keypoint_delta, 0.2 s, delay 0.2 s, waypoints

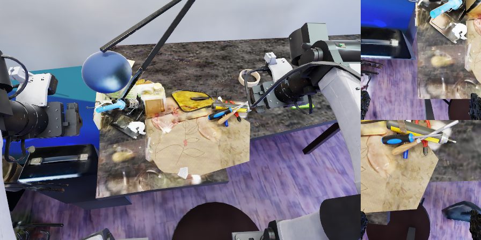R 245 464 353, -8 94 33, 98 1 21, 94. L -280 403 247, -5 89 46, 99 0 11, 94. Camera 709, 0 84 54, 100 0 0

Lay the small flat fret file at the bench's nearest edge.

R472530550518501497474499503 L486497479500495507500493513
